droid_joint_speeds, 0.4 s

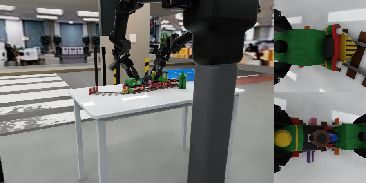R joints 106 -175 -69 -32 -45 5 56, 561 2 83, -4 48 -88, 100 8 1, 50. L joints 83 158 19 -62 -92 16 37, 544 167 95, 7 -53 -85, 99 13 0, 58. Camera -729 828 344, 86 -46 -23, -47 -88 0

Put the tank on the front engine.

[0.00, 0.00, 0.00, 0.00, 0.00, 0.00, 0.00, 0.93, 0.00, 0.04, 0.00, 0.01, 0.01, -0.05, 0.00, 0.83]
